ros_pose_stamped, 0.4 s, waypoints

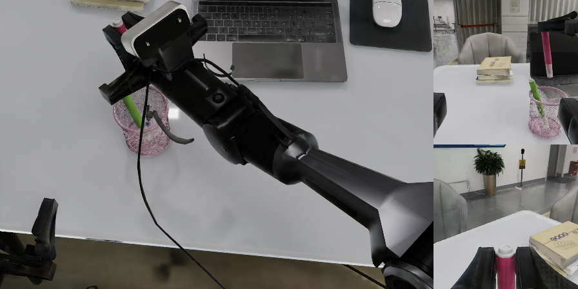R 408 155 248, 67 74 -8, 74 -67 1, 13. L 180 271 197, 100 -9 2, -9 -99 -6, 89. Camera 8 4 733, 45 3 -89, 7 -100 0
right_pose: {position: {x: 0.4082, y: 0.1554, z: 0.2479}, orientation: {x: -0.671, y: -0.302, z: -0.620, w: 0.272}}
right_gripper: {position: 0.0134}
left_pose: {position: {x: 0.1804, y: 0.2708, z: 0.1969}, orientation: {x: 0.697, y: -0.052, z: 0.715, w: 0.012}}
left_gripper: {position: 0.0892}

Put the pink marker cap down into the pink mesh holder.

right_pose: {position: {x: 0.4079, y: 0.1547, z: 0.2468}, orientation: {x: -0.671, y: -0.301, z: -0.620, w: 0.273}}
right_gripper: {position: 0.0000}
